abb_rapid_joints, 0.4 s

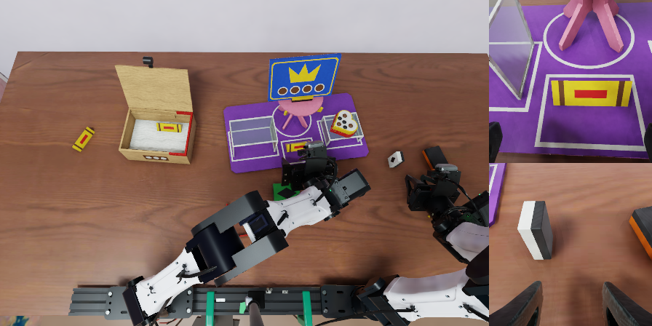R joints -49 101 27 27 -42 -32, 301 -435 49, 84 3 -54, 1 -100 -4, 40. L joints -63 136 93 -23 -54 -58, 356 -124 52, 83 17 -54, 17 -98 -6, 93. Camera 67 36 793, 35 -1 -94, 0 -100 1
T_ROB_R: MoveAbsJ [-49.3,101.5,27.4,27.5,-41.6,-31.9], vmax, fine, tool0;
T_ROB_R: g_MoveTo 39.7;
T_ROB_L: MoveAbsJ [-62.8,135.6,92.6,-22.8,-54.2,-57.5], vmax, fine, tool0;
T_ROB_L: g_MoveTo 93.2;

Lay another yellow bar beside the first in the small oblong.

T_ROB_R: MoveAbsJ [-57.1,111.5,45.0,10.4,-52.6,-48.8], vmax, fine, tool0;
T_ROB_R: g_MoveTo 73.8;
T_ROB_L: MoveAbsJ [-57.8,125.3,89.8,-30.6,-52.5,-59.6], vmax, fine, tool0;
T_ROB_L: g_MoveTo 94.2;
